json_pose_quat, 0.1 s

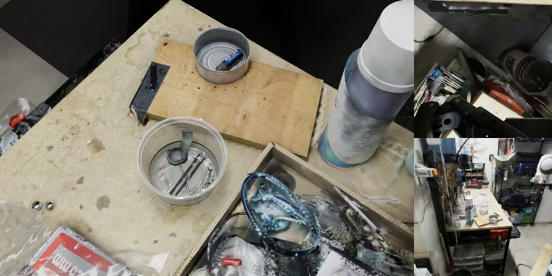R 293 -115 233, -3 20 -98, -1 98 20, 89. Camera 985 -31 552, -45 0 -89, 0 100 0
{"arm": {"position": [0.293, -0.115, 0.233], "rotation": [0.013, 0.005, -0.995, -0.102], "gripper": 0.089}}

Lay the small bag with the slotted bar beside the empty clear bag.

{"arm": {"position": [0.303, -0.114, 0.231], "rotation": [0.012, -0.002, -0.995, -0.101], "gripper": 0.049}}
